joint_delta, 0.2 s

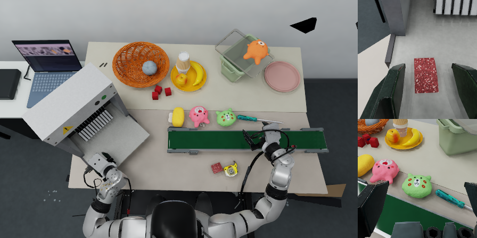R joints -29 -67 -27 4 39 57 46, 351 -293 226, 84 34 -43, 38 -93 -1, 82. L joints -3 59 8 -36 -95 22 89, 253 331 107, 56 66 -51, 76 -65 0, 48. Camera 79 -5 1034, 36 0 -93, 0 -100 0

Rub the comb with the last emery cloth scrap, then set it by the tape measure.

L486470460535551483494501
